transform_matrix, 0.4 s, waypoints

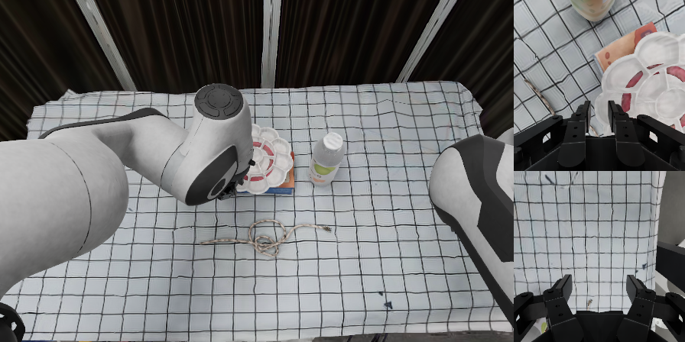R 412 -354 250, 0 0 -100, -100 -4 0, 63. L 497 46 109, 1 0 -100, 89 -46 1, 22. Camera 194 -22 877, 40 3 -92, 4 -100 -1
right matrix: 0.042 -0.999 -0.005 0.412 -0.999 -0.042 0.000 -0.354 0.000 0.005 -1.000 0.250; gripper: 0.063
left matrix: 0.462 0.887 0.010 0.497 0.887 -0.462 -0.004 0.046 0.001 0.011 -1.000 0.109; gripper: 0.022

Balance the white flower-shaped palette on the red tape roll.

right matrix: 0.043 -0.999 -0.004 0.412 -0.999 -0.043 0.001 -0.354 -0.001 0.004 -1.000 0.250
left matrix: 0.462 0.887 0.002 0.405 0.887 -0.462 -0.005 0.130 -0.004 0.004 -1.000 0.209
